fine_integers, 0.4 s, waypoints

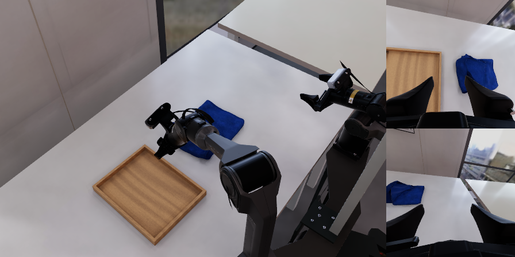R 176 -314 162, 95 -10 -29, -7 -99 13, 99. L 399 123 143, 51 -22 -83, -5 -97 22, 65. Camera -105 644 1018, 42 -51 -75, -78 -63 0
17636,-31411,16210,24134,282,17802,9860,39921,12273,14257,28012,174,7855,6544

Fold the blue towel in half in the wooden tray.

17637,-31411,16209,24134,282,17802,9860,43275,5904,6488,28353,611,6040,5778
